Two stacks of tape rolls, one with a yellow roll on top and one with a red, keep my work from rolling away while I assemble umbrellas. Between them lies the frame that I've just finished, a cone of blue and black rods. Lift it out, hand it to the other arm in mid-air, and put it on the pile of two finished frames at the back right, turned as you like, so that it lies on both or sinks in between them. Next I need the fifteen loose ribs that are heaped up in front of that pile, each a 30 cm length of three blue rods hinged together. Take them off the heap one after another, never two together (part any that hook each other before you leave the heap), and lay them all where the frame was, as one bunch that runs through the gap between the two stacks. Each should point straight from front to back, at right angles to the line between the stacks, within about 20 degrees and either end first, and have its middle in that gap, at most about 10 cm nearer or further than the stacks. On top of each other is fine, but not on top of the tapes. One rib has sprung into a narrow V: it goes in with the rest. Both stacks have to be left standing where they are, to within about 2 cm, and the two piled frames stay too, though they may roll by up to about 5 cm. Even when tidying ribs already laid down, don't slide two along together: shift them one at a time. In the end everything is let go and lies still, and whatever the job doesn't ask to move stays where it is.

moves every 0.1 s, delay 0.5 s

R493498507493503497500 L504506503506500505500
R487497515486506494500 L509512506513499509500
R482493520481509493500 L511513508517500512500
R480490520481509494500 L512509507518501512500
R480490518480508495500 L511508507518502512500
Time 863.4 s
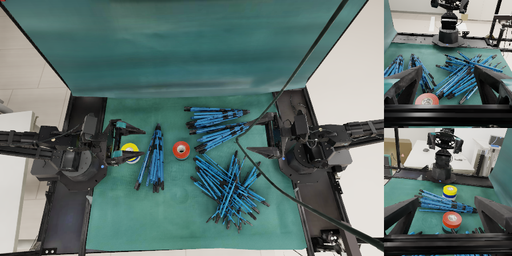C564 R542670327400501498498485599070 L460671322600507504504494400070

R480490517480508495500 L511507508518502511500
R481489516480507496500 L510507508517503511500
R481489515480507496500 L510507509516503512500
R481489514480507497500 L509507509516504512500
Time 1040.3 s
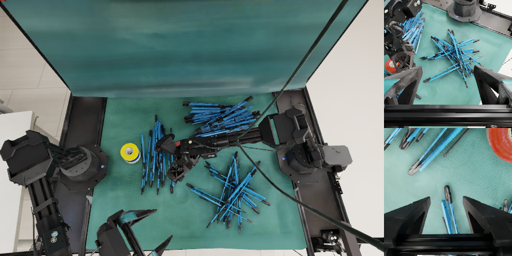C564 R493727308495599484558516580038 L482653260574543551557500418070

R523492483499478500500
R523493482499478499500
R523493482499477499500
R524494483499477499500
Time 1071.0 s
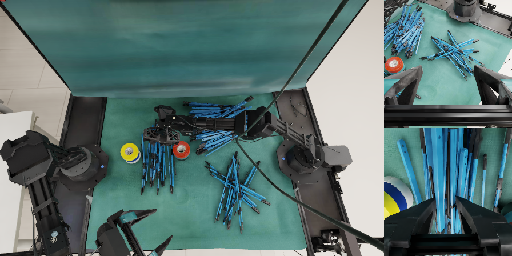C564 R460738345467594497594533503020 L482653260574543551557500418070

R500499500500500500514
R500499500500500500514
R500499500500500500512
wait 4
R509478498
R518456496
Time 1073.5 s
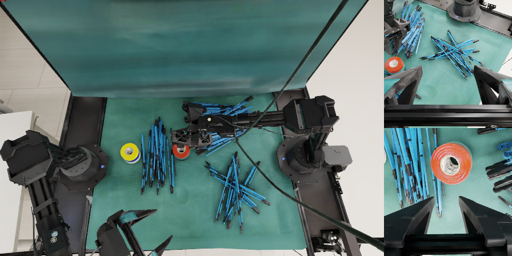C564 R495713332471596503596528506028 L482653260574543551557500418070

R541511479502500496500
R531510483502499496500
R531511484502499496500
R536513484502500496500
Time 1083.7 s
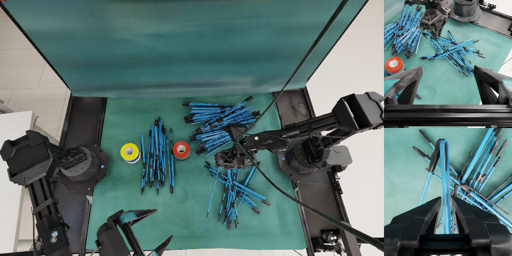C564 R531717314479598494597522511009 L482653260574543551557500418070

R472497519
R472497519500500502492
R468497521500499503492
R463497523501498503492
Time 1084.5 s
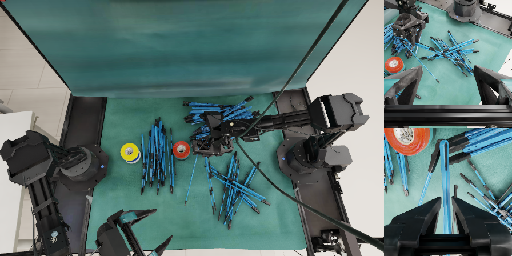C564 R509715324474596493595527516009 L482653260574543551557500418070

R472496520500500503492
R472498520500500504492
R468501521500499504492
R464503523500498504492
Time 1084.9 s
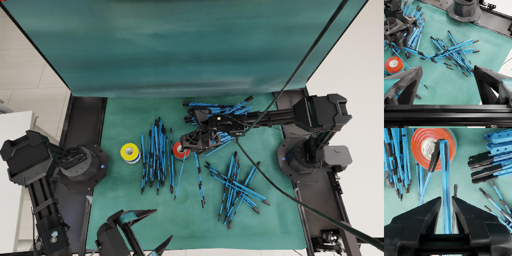C564 R498715330471595492594530519009 L482653260574543551557500418070

R473501520500499503492
R473503521500500504492
R469505521500499504492
R465507523501499504492
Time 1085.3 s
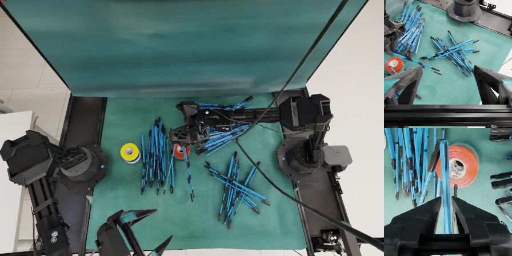C564 R487716335469595492592533521009 L482653260574543551557500418070

R474503520501500504492
R474504520500499504492
R470505521500499505492
R469508523500499505492
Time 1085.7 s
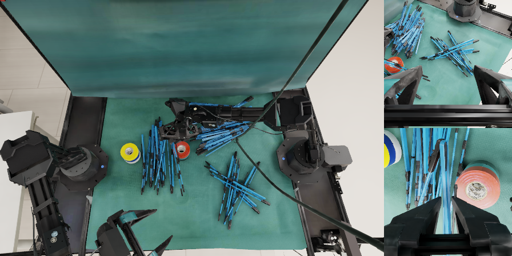C564 R476719340466594490591535524009 L482653260574543551557500418070

R475503520500500504492
R483506516500500503492
R488507512500500503492
R491507510501500503492
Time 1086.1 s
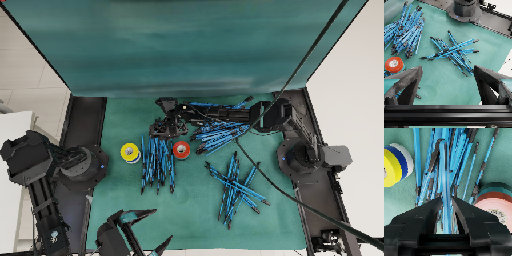C564 R466725345464593490589537526009 L482653260574543551557500418070

R492504509501500504492
R493501509501501504492
R494499509500501503492
R494497509500501503492
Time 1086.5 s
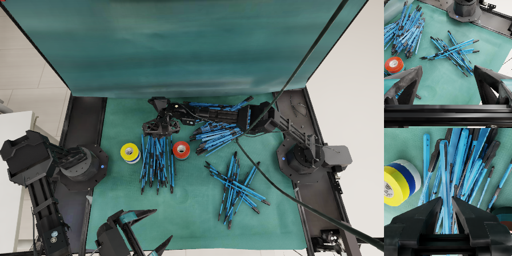C564 R460731349463592489588538527009 L482653260574543551557500418070

R495497509500501503492
R495497510501501503492
R495498509501501503492
R497498509
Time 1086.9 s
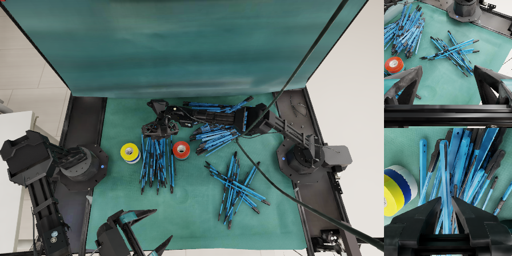C564 R458736349463592489588539528009 L482653260574543551557500418070

R498496509
R499495508
R500495508
R500495508
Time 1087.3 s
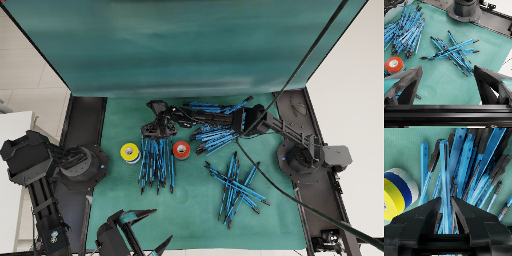C564 R456737350461591488587541528009 L482653260574543551557500418070

R500495508
R500496508
R500495508
R500496504
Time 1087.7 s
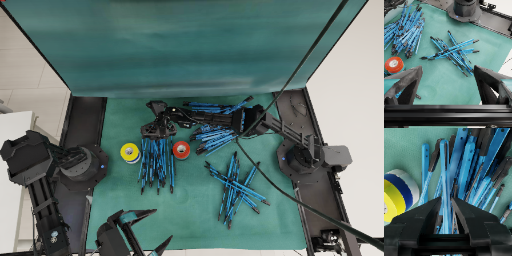C564 R456738350461591488587541528009 L482653260574543551557500418070

R499495501
R499496498
R499497497
R499497498
R499497498
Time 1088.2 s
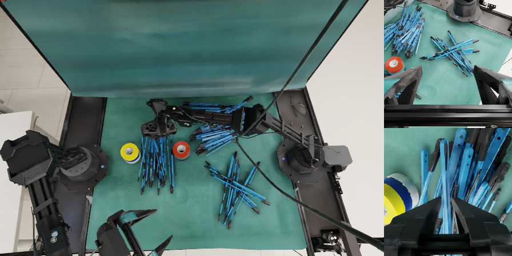C564 R456738353460591489587541527009 L482653260574543551557500418070

R500497499
R499497499
R499496499
R499497499
R499497499
R499497499
R499497499
R500498499
R500498499
R499497499
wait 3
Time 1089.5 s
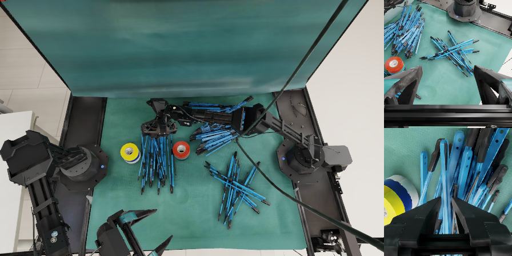C564 R456738353460591489587541527009 L482653260574543551557500418070

R500500499500500500514
R500500499500500500514
R500500499500500500511
hold
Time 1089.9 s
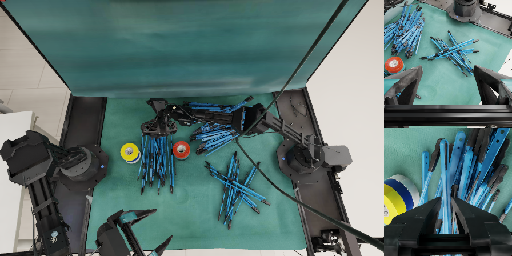C564 R456737353460591489587541527009 L482653260574543551557500418070

hold
hold
hold
R511479500500499500507
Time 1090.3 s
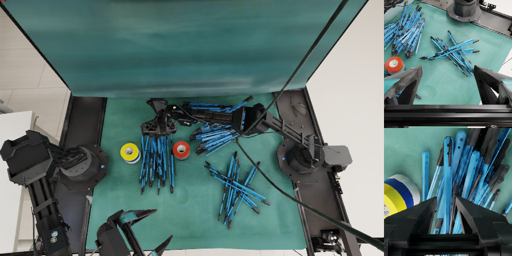C564 R456737352460591489587542527022 L482653260574543551557500418070

R522459500500499499507
R530458494500496498515
R534471489500495497511
R534484486500494496506
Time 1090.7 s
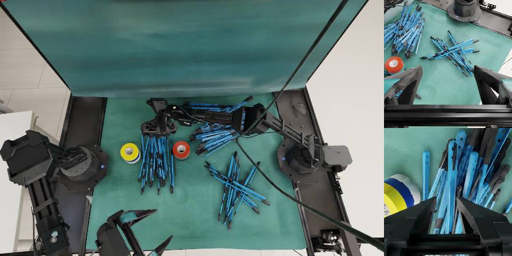C564 R456737352460591489587542527022 L482653260574543551557500418070

R534489482500493496500
R534491479500492496500
R535492478500492496500
R526497484499495497500
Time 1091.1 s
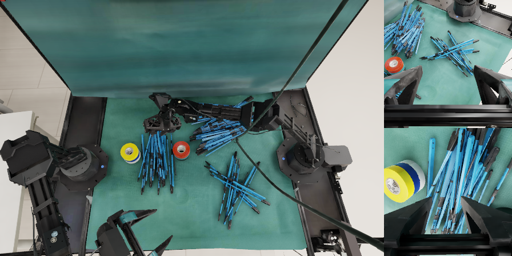C564 R465721350461591488586541532039 L482653260574543551557500418070

R526499484500495497500
R531502482500494496500
R536500479500492496500
R527503483500494496500
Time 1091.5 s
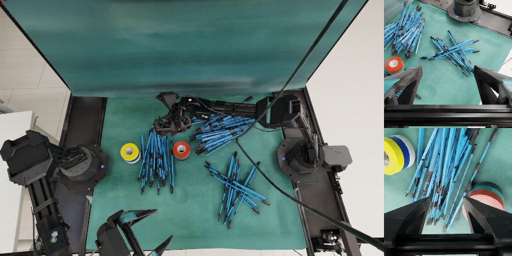C564 R476716344464592486584539538039 L482653260574543551557500418070

R527507483500494495500
R532510482500493495500
R537510478500492495500
R528510484500494496500
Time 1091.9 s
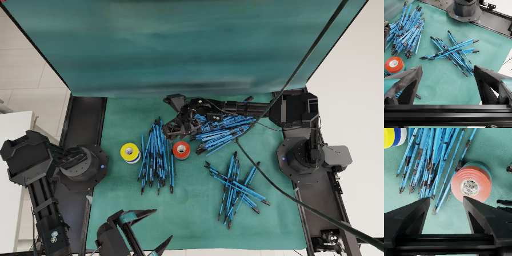C564 R486712338466593484581537545039 L482653260574543551557500418070

R528513483500494495500
R532515482501493495500
R537515479501492495500
R528514483500494495500
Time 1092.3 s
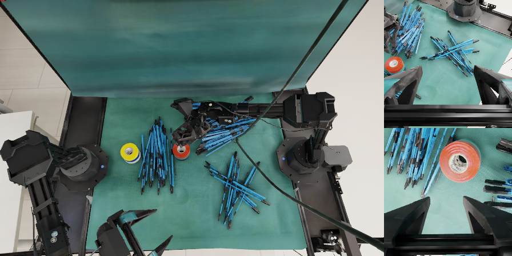C564 R496710333470594482579535551039 L482653260574543551557500418070

R528516484501494494500
R532518483501493494500
R538519479501492494500
R529517484501494495500
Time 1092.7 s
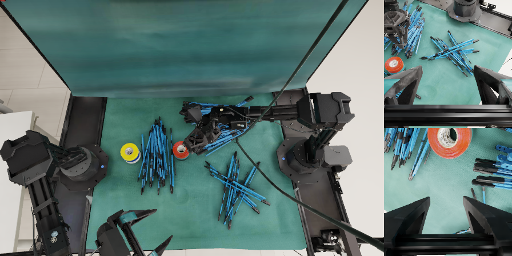C564 R506710326473594481575533557039 L482653260574543551557500418070

R528518484501494495500
R532519483501493494500
R538520480502492493500
R529518485501494494500
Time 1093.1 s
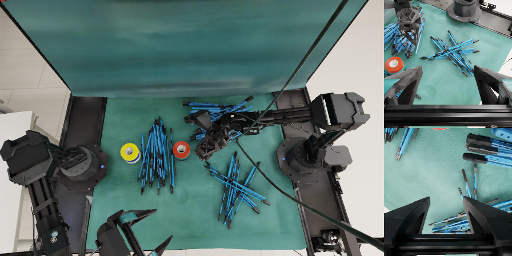C564 R517711320476595480571531563039 L482653260574543551557500418070

R529518485501494494500
R533519484502494494500
R538520480502492493500
R529519484502494493500
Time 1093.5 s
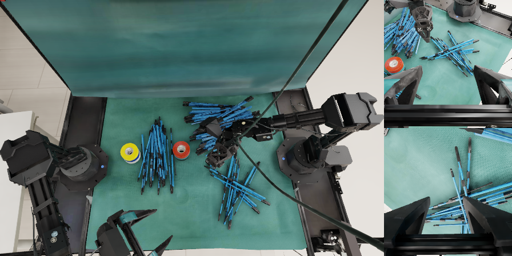C564 R527713314479596480566528569039 L482653260574543551557500418070

R529519485502494493500
R534519484502494493500
R538520481502493493500
R530519486502495493500
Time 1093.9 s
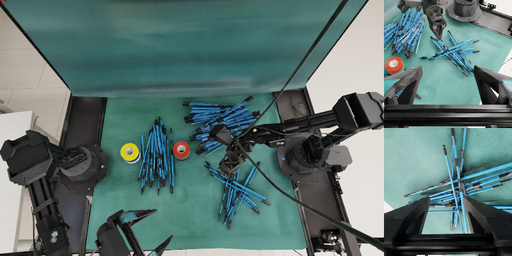C564 R537714308482596480561526575039 L482653260574543551557500418070

R525518489502496494500
R523517491503496494500
R522517491503496493500
R520517493503497493500
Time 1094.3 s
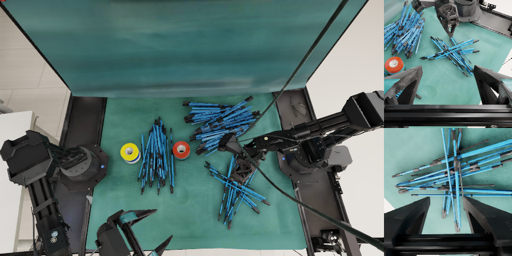C564 R547716302486597480555524580039 L482653260574543551557500418070

R518517495502498493500
R515516497502498494500
R513515497502499494500
R513515497503499494500
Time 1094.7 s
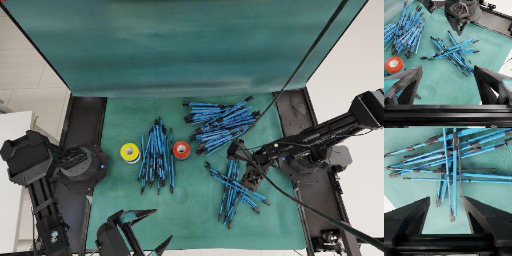C564 R554717298488597481550523583039 L482653260574543551557500418070

R512515498503499494500
R512516498503498494500
R510515500503499494500
R508515501502500494500
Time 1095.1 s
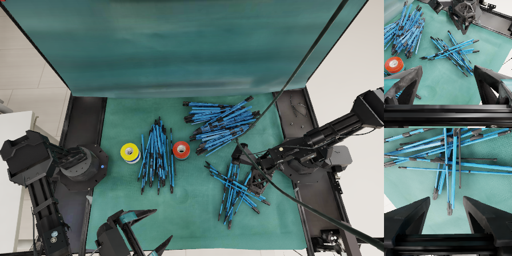C564 R558718296489598481548522585039 L482653260574543551557500418070

R506514502502500494500
R506514503502501494500
R505514503502501494500
R505514503502500494500
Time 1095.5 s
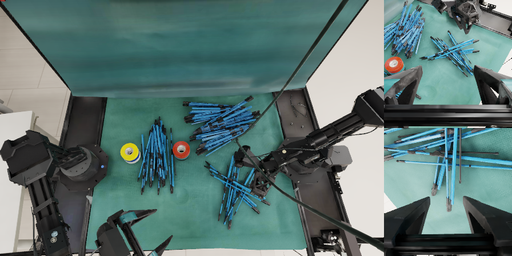C564 R561718294490598481547521586039 L482653260574543551557500418070

R504512502502500495500
R502507502501501497500
R501504502
R501502501
hold
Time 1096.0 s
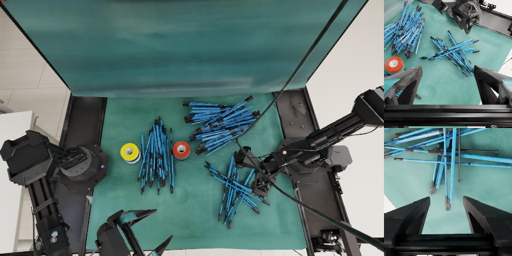C564 R562720294492598482547520586039 L482653260574543551557500418070

hold
hold
hold
R498515497
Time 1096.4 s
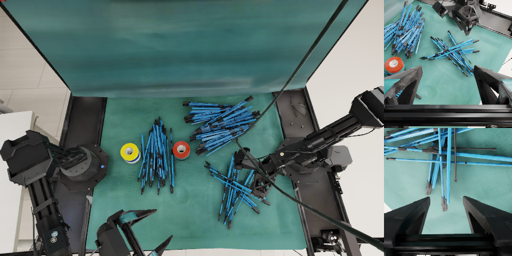C564 R562721295494598483548518586039 L482653260574543551557500418070

R497527495500500501500
R496531493
R498521494
R499517494
R500516494
R500516494
R500514495
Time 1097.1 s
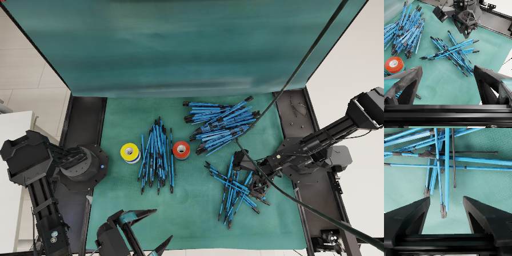C564 R561729294494598484549517585039 L482653260574543551557500418070

R501512496
R500509496
R500508496
R501508496
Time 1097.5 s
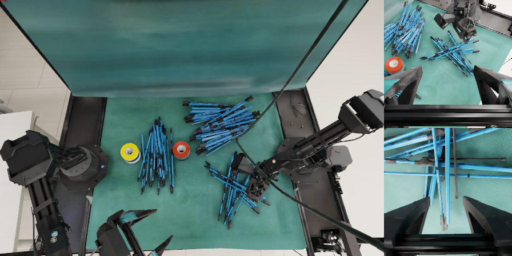C564 R561735293494598483550517585039 L482653260574543551557500418070

R501508496
R501506496
R502503497
R502501497
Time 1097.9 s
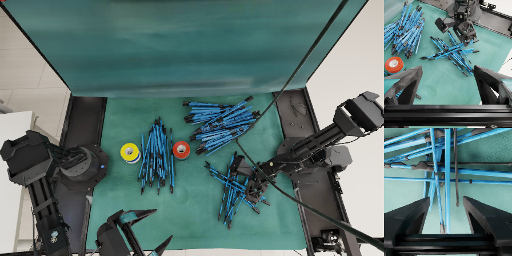C564 R561738293494598483550517585039 L482653260574543551557500418070

R501500498
R502500498
R502500498
R501500498
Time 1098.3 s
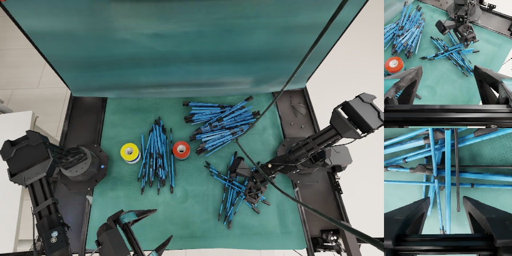C564 R560740292494598483550517585039 L482653260574543551557500418070

hold
hold
R500499499499499501461
R500499500499499501461
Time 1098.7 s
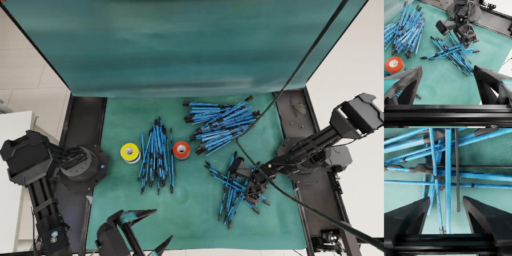C564 R561741292494598483549517585039 L482653260574543551557500418070

R500500500500500500476
R499499500500501500486
R500499501500500500486
R499499500500500500486
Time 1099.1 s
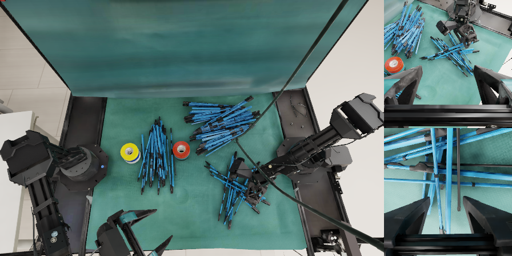C564 R561741292494598483548518586025 L482653260574543551557500418070

R499488499
R500477499
R497461498500500503490
R496450498500500505490
R496464498500499504490
R496482498
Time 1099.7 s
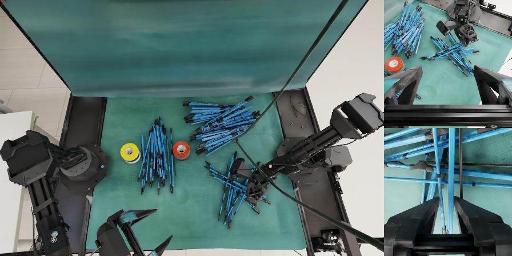C564 R562740292494598483548517586015 L482653260574543551557500418070

R496494498
R496496498
R496496498
R497497498
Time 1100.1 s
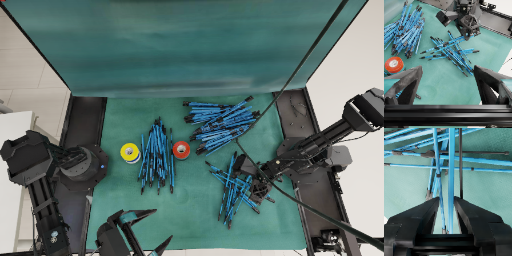C564 R562727292492598483547519586015 L482653260574543551557500418070

R498499499
hold
hold
hold
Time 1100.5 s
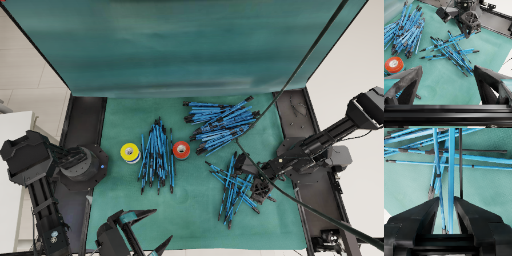C564 R561726292491598483547519586015 L482653260574543551557500418070

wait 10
R482486507501506499490
R464472514502513499490
R455474520502516500490
R457484520502515500490
R460490518502513499490
R473494513501509499490
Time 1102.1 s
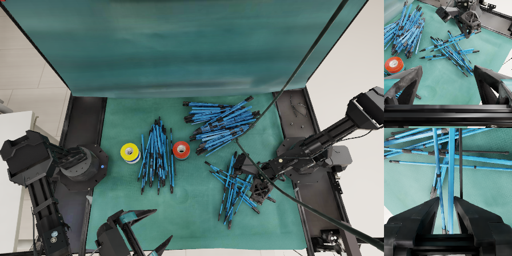C564 R560724291491598483547519586015 L482653260574543551557500418070

R473496513501509500490
R468498515501511500490
R462499517501513500490
R471499515501510500490
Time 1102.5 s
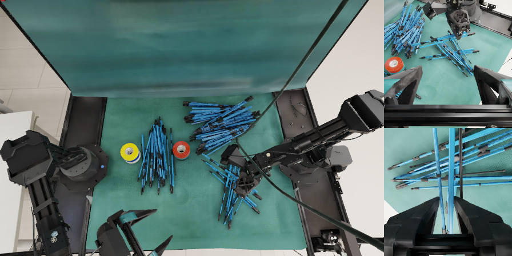C564 R544718296489599487562517576014 L482653260574543551557500418070

R471499515501510500490
R467498515501511500490
R462498517501513499490
R472497515501510500490
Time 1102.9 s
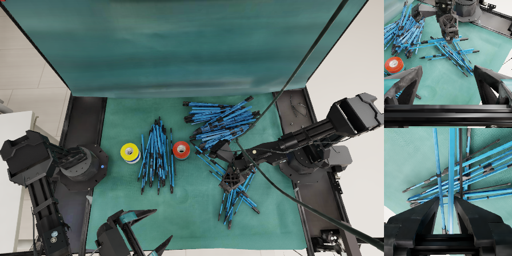C564 R533717300489599489572515568014 L482653260574543551557500418070

R471496515501510500490
R467497516502511500490
R462497518502513500490
R472496516501510500490
